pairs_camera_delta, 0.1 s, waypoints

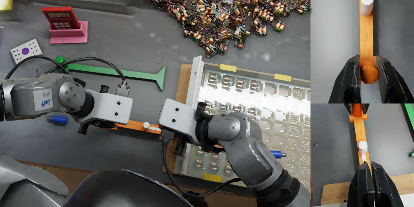R 18 44 655, -67 -2 74, 29 -93 24, 3. L -85 34 677, 45 30 84, -19 95 -24, 18. Camera 724, 0 -23 -97

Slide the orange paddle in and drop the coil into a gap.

R: position x=-8 y=+3 z=+3 rotation rx=+0.0 ry=-0.1 rz=-0.7 grip=+1 | L: position x=+0 y=+0 z=+0 rotation rx=+0.4 ry=-0.3 rz=+0.2 grip=-18
